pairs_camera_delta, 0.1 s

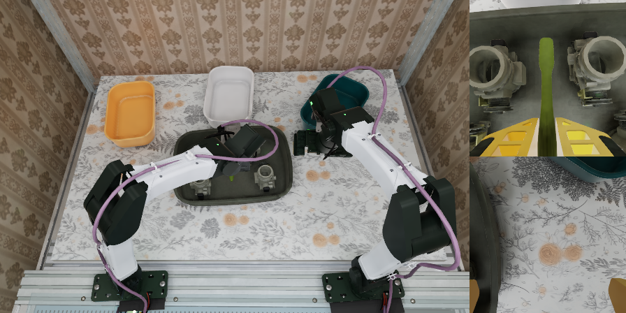R 233 -20 940, 2 19 98, 100 2 -3, 93. L -11 2 984, 1 -10 100, 100 -4 -2, 12. Camera 956, -5 -50 -86

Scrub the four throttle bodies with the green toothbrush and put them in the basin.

R: position x=+0 y=+0 z=+0 grip=+1 | L: position x=+1 y=+1 z=+2 rotation rx=+0.0 ry=+0.1 rz=-0.2 grip=-12
